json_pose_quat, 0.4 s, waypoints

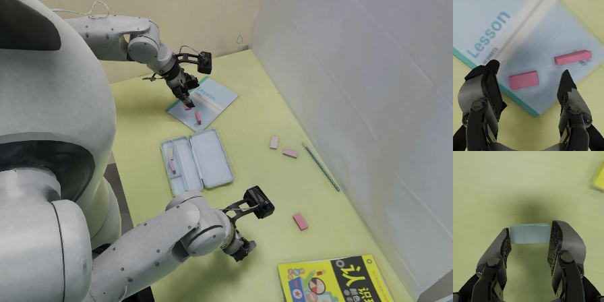R 299 -168 56, 42 4 -90, 17 -99 3, 42. L 348 325 57, 41 -11 -90, -33 -94 -4, 60. Camera 149 -425 859, 23 53 -82, 92 -39 0
{"right": {"position": [0.299, -0.168, 0.056], "rotation": [0.002, -0.972, -0.086, -0.218], "gripper": 0.042}, "left": {"position": [0.348, 0.325, 0.057], "rotation": [0.019, 0.961, -0.169, 0.218], "gripper": 0.060}}

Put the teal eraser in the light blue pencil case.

{"right": {"position": [0.283, -0.090, 0.057], "rotation": [0.048, -0.931, -0.292, -0.215], "gripper": 0.028}, "left": {"position": [0.403, 0.254, 0.056], "rotation": [0.023, 0.956, -0.209, 0.204], "gripper": 0.061}}
